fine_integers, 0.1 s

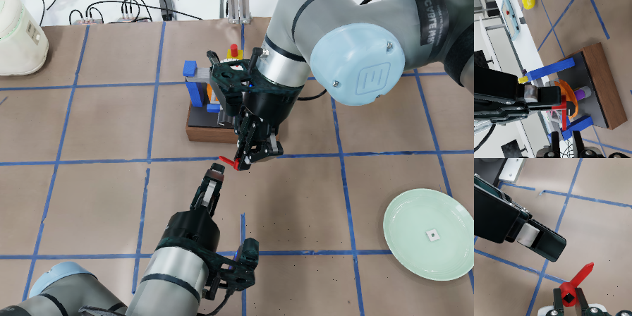R 429 -13 255, -35 34 -87, 90 37 -22, 16. L 397 33 269, 88 -19 -44, -36 34 -87, 16. Camera 177 -28 802, 42 4 -91, -1 -100 -5
42870,-1280,25491,-15231,-21522,-988,1561,39660,3257,26912,-11278,18488,-9313,1560

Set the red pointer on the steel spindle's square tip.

42855,-1271,25502,-15227,-21519,-972,456,37884,8415,30579,-12159,19943,-8173,1551
